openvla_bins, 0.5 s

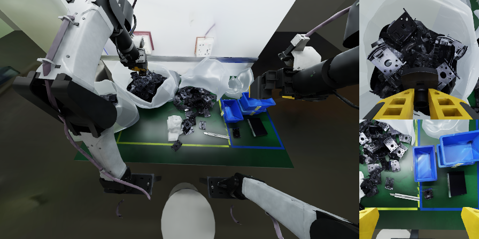R 280 -80 310, 0 2 100, 100 3 -1, 94. L -180 -239 472, 3 10 99, 100 0 -3, 14. Camera 536, -1 -48 -88

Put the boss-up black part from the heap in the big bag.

128 128 128 128 128 128 255 113 131 148 123 127 130 23
